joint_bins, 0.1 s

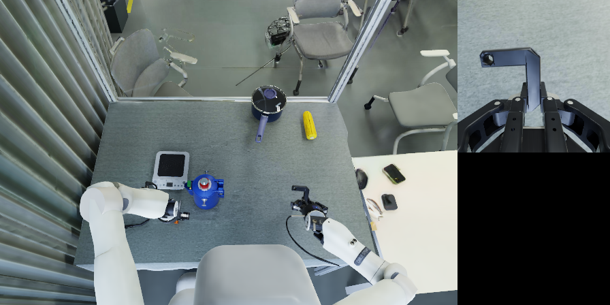R joints -24 -49 56 -100 18 47 23, 426 -320 93, 66 -8 -75, -16 -99 -4, 18. L joints -89 19 -148 -91 64 24 -4, 379 203 58, 15 -2 -99, 11 99 0, 35. Camera 45 15 1211, 48 -3 -88, -3 -100 1

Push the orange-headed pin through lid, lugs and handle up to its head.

127 130 129 127 129 130 128 0 129 127 128 129 128 128 128 98
